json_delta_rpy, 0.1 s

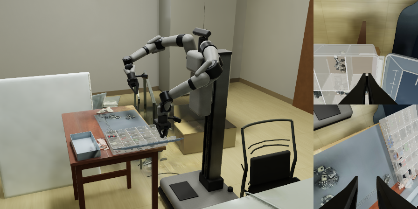R 382 -177 200, -10 56 -82, 36 79 49, 24. L 348 241 59, 0 0 -100, -3 100 0, 3. Camera 911 1702 823, -32 -88 -34, -94 34 0

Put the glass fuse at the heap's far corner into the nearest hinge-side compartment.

{"left": {"position": {"x": 1.0, "y": -0.4, "z": -3.0}, "rotation": {"roll": 0.0, "pitch": -0.2, "yaw": 0.0}, "grip": 0.00}}
